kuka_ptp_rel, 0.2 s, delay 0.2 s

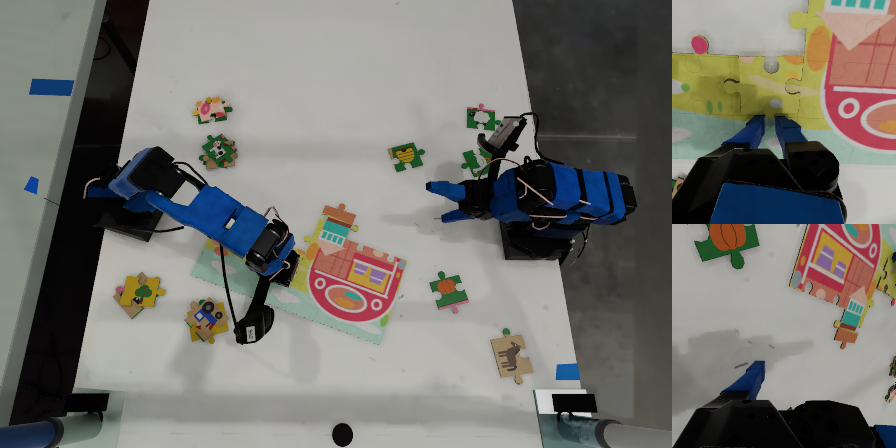R joints 2 -101 88 68 5, -4 -168 58, -2 58 -82, -7 81 58, 114. L joints 12 43 -26 74 15, -113 66 14, 0 0 -100, -23 -97 0, 8. Camera -262 -18 636, 37 2 -93, 8 -100 1

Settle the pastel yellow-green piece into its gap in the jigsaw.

L: PTP_REL {A1 0.05, A2 0.61, A3 0.23, A4 -1.12, A5 -0.63}
L: GRIP(6.6)
